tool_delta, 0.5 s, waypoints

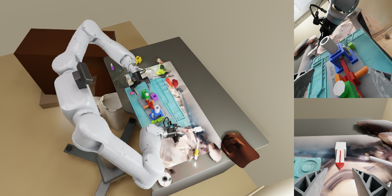R 233 1071 494, 88 41 23, 26 0 -97, 36. L -15 992 729, 45 46 -76, -83 53 -17, 82. Camera 1118, 0 82 57, 100 0 0

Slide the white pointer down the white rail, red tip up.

R500500528500500500499 L500501500500500500501
